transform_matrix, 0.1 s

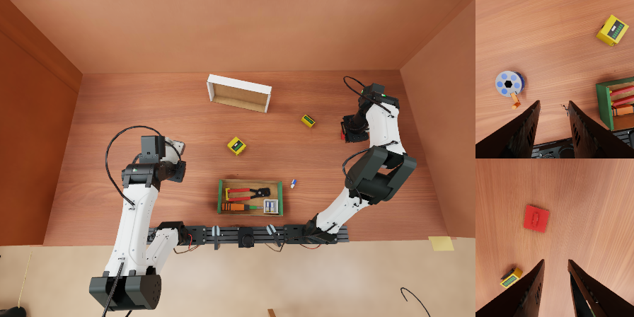R 367 -414 99, -1 -13 -99, -100 -8 2, 35. L 234 240 150, 33 -8 -94, -25 -97 -1, 41. Camera 39 25 878, 30 0 -95, -1 -100 0
right matrix: 0.079 -0.997 -0.013 0.367 -0.988 -0.077 -0.132 -0.414 0.130 0.023 -0.991 0.099; gripper: 0.035
left matrix: 0.911 -0.250 0.329 0.234 -0.238 -0.968 -0.077 0.240 0.338 -0.008 -0.941 0.150; gripper: 0.041

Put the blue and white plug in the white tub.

right matrix: 0.247 -0.969 0.014 0.348 -0.964 -0.247 -0.097 -0.377 0.098 0.010 -0.995 0.105; gripper: 0.036
left matrix: 0.911 -0.250 0.328 0.234 -0.238 -0.968 -0.077 0.240 0.337 -0.008 -0.941 0.150; gripper: 0.040
